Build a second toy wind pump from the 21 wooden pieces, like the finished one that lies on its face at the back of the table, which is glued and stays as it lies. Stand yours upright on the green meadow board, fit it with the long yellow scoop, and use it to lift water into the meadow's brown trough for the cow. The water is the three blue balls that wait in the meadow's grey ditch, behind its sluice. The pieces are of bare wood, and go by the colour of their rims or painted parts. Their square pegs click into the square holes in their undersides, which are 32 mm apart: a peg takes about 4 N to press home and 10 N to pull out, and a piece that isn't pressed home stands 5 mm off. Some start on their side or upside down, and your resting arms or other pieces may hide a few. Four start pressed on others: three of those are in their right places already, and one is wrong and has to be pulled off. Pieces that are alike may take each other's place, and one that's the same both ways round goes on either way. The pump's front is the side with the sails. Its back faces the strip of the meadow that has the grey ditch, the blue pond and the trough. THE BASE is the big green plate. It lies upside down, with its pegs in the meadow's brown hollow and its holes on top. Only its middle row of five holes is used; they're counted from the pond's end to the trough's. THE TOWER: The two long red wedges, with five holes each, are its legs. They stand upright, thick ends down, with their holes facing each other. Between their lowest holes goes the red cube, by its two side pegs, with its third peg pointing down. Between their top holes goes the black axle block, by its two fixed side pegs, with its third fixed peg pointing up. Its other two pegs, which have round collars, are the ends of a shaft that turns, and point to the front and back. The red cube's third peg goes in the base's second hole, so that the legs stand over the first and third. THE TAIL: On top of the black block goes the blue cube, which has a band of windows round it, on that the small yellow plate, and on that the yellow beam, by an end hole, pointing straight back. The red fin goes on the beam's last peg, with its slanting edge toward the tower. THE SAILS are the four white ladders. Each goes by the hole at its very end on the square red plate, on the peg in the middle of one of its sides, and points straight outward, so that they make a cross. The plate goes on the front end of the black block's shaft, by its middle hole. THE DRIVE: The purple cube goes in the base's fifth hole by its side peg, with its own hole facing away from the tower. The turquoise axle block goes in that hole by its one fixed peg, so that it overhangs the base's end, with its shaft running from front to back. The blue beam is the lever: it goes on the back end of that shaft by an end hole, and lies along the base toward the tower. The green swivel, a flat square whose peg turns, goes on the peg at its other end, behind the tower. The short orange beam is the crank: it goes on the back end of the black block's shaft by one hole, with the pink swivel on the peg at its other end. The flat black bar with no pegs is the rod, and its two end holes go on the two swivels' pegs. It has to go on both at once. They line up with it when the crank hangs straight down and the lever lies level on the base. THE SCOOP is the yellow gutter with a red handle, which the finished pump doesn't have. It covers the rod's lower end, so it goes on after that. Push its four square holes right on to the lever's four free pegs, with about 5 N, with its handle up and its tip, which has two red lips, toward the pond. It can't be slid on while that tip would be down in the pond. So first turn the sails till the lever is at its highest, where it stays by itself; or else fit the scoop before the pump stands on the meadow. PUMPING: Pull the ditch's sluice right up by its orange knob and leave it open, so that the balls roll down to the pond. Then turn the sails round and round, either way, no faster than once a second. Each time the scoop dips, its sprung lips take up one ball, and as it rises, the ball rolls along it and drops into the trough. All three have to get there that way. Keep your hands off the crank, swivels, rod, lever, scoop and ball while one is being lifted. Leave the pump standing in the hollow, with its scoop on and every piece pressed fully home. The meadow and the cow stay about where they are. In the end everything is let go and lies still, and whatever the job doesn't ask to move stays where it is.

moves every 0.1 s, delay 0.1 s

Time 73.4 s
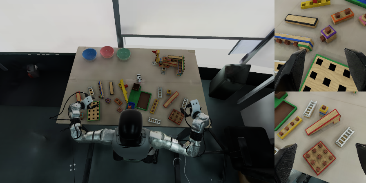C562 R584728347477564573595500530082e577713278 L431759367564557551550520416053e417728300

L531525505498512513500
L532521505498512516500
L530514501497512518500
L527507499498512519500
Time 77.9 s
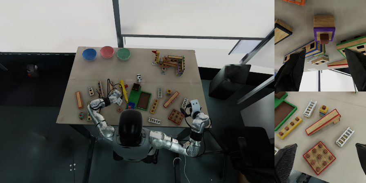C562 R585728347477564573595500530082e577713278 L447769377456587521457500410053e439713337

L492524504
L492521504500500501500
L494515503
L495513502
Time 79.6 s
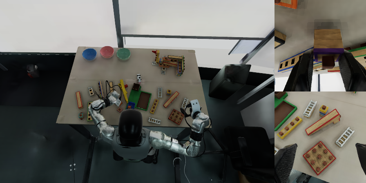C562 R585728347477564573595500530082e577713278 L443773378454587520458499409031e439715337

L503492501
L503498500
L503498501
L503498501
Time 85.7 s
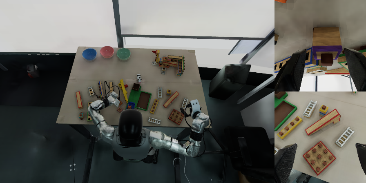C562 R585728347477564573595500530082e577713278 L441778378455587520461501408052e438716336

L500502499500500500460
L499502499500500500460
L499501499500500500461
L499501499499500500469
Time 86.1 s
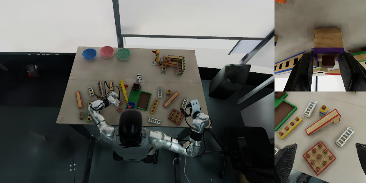C562 R585728347477564573595500530082e577713278 L441778378455587520460501408031e438717336

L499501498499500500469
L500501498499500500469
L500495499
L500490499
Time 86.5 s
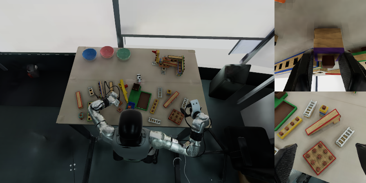C562 R585728347477564573595500530082e577713278 L440778378455587520461500408031e438716336

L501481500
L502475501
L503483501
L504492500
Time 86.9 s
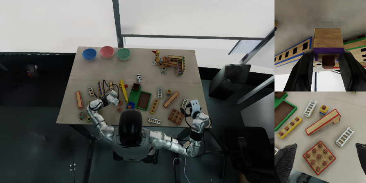C562 R585728347477564573595500530082e577713278 L440772378454587519461500408031e437713335

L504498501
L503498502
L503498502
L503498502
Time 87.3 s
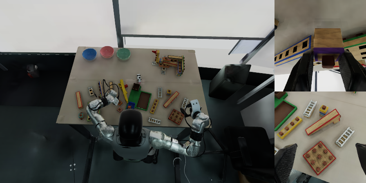C562 R585728347477564573595500530082e577713278 L440772377454587519461499408031e437713335

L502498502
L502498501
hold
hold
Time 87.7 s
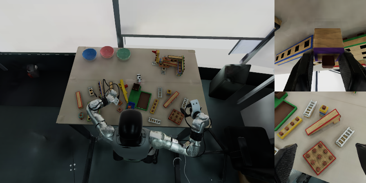C562 R585728347477564573595500530082e577713278 L440771378455587520460500408031e436712335

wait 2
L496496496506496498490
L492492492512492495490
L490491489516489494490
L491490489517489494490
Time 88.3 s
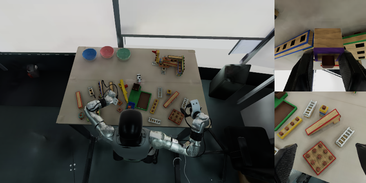C562 R585728347477564573595500530082e577713278 L437769375457587524469511406031e432712332

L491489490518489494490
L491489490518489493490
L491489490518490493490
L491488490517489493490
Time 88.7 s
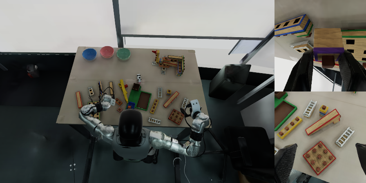C562 R585728347477564573595500530082e577713278 L433765371460584536485533407031e426711325

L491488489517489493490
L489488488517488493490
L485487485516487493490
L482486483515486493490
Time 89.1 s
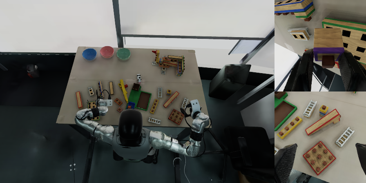C562 R585728347477564573595500530082e577713278 L428761367461580546503551414031e422711317

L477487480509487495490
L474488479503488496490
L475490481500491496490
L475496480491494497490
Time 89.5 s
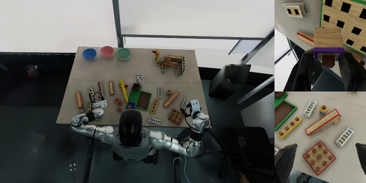C562 R585728347477564573595500530082e577713278 L418757360458579545520556419031e418708308

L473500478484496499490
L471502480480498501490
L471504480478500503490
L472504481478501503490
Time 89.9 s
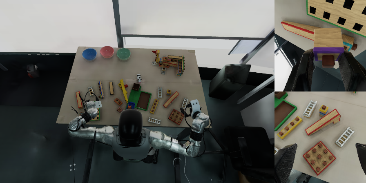C562 R585728347477564573595500530082e577713278 L410757354458587526523538410031e418704303

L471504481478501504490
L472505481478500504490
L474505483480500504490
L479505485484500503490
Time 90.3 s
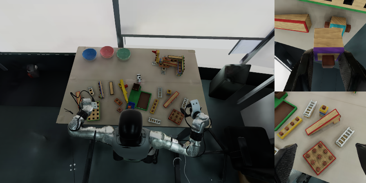C562 R585728347477564573595500530082e577713278 L402758349455589505520516403031e418705303

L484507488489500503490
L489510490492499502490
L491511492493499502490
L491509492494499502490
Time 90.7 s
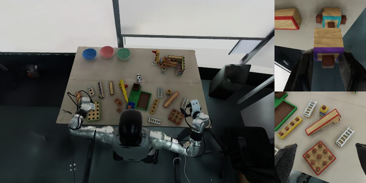C562 R585728347477564573595500530082e577713278 L399761347454589497520507402031e418706305

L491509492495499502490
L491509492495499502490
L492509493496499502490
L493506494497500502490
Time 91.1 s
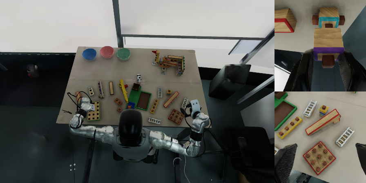C562 R585728347477564573595500530082e577713278 L398764346454588493520503402031e418707306

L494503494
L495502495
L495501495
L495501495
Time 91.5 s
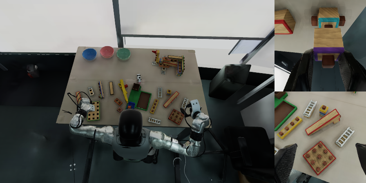C562 R585728347477564573595500530082e577713278 L398764346453588493519503402031e418708306

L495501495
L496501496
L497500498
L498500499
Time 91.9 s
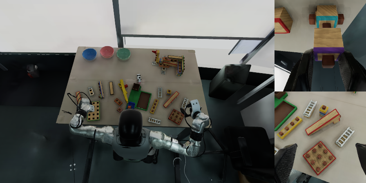C562 R585728347477564573595500530082e577713278 L397764345452588492519502402031e418708306

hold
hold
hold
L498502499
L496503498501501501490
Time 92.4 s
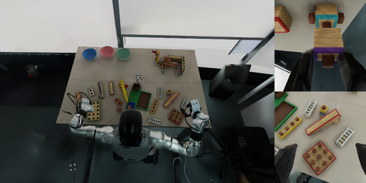C562 R585728347477564573595500530082e577713278 L396765345452587492519502402031e418708306

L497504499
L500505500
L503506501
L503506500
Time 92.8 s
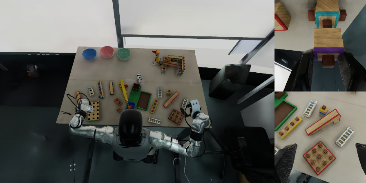C562 R585728347477564573595500530082e577713278 L395766345450587493519503402031e418708306

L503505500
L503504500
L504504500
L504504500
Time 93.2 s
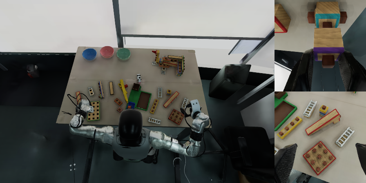C562 R585728347477564573595500530082e577713278 L394766345450586493519503402031e418708306

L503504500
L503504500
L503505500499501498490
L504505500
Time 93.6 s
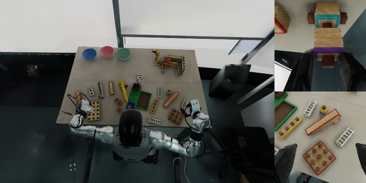C562 R585728347477564573595500530082e577713278 L395767345450586494518503402031e418708306

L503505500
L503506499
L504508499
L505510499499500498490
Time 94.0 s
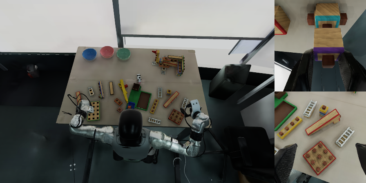C562 R585728347477564573595500530082e577713278 L394767345450586494518503402031e418708306

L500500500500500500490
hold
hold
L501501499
